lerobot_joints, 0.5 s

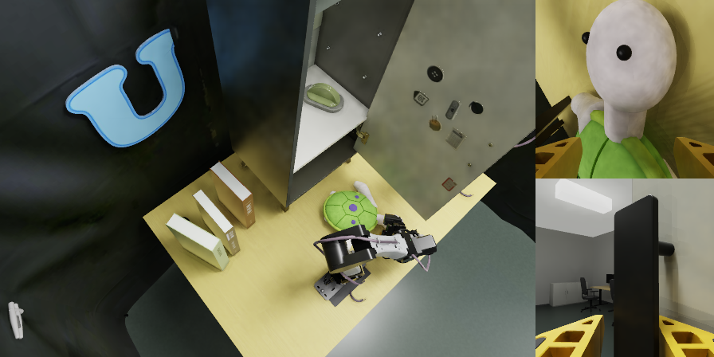R joints 66 57 54 61 -57 51, -39 -56 521, -64 61 47, 69 72 1, 29. L joints -118 68 29 -38 -45 26, 16 81 68, 56 -47 -68, -43 54 -73, 59. Camera -37 668 1264, 35 -29 -89, -64 -77 0
{"right_j1.pos": 65.8, "right_j2.pos": 57.4, "right_j3.pos": 53.9, "right_j4.pos": 60.7, "right_j5.pos": -56.5, "right_j6.pos": 51.4, "right_grip.pos": 31, "left_j1.pos": -117.7, "left_j2.pos": 68.4, "left_j3.pos": 29.5, "left_j4.pos": -37.8, "left_j5.pos": -45.1, "left_j6.pos": 26.4, "left_grip.pos": 63}

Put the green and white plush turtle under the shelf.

{"right_j1.pos": 65.8, "right_j2.pos": 57.4, "right_j3.pos": 53.9, "right_j4.pos": 60.7, "right_j5.pos": -56.5, "right_j6.pos": 51.3, "right_grip.pos": 31, "left_j1.pos": -113.0, "left_j2.pos": 71.9, "left_j3.pos": 21.6, "left_j4.pos": -18.8, "left_j5.pos": -48.8, "left_j6.pos": 34.8, "left_grip.pos": 57}
